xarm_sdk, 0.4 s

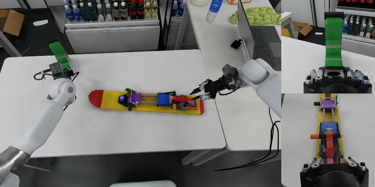R 565 -217 98, 4 61 -79, 100 -9 -2, 30. L 745 416 92, 74 29 -61, 37 -93 0, 45. Camera 168 37 896, 47 -1 -88, -3 -100 0
right.set_servo_cartesian([565.3, -217.2, 98.2, -178.8, -37.9, 84.2])
right.set_gripper_position(280)
left.set_servo_cartesian([745.5, 416.0, 91.8, 179.9, -52.5, 21.6])
left.set_gripper_position(423)

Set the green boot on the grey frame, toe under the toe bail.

right.set_servo_cartesian([565.3, -217.2, 98.2, -178.8, -38.0, 84.3])
right.set_gripper_position(270)
left.set_servo_cartesian([748.8, 417.0, 85.7, 180.3, -52.3, 21.2])
left.set_gripper_position(431)
